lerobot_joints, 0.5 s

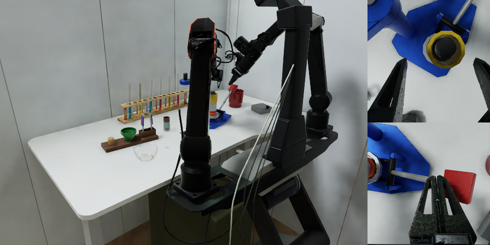R joints 18 101 -59 9 -1 -3, 381 -209 167, 54 19 -82, 34 -94 1, 0. L joints -47 124 -104 30 2 3, 354 -49 185, 39 -44 -81, -75 -66 0, 65. Camera -496 756 501, 73 -57 -39, -61 -79 0
{"right_j1.pos": 17.6, "right_j2.pos": 100.8, "right_j3.pos": -59.5, "right_j4.pos": 9.1, "right_j5.pos": -0.6, "right_j6.pos": -3.4, "right_grip.pos": 0, "left_j1.pos": -47.0, "left_j2.pos": 124.4, "left_j3.pos": -104.2, "left_j4.pos": 29.9, "left_j5.pos": 1.6, "left_j6.pos": 3.0, "left_grip.pos": 68}

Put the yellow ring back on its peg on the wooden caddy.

{"right_j1.pos": 17.6, "right_j2.pos": 100.8, "right_j3.pos": -59.5, "right_j4.pos": 9.1, "right_j5.pos": -0.6, "right_j6.pos": -3.4, "right_grip.pos": 0, "left_j1.pos": -48.2, "left_j2.pos": 126.6, "left_j3.pos": -106.1, "left_j4.pos": 30.8, "left_j5.pos": 2.9, "left_j6.pos": 1.8, "left_grip.pos": 69}
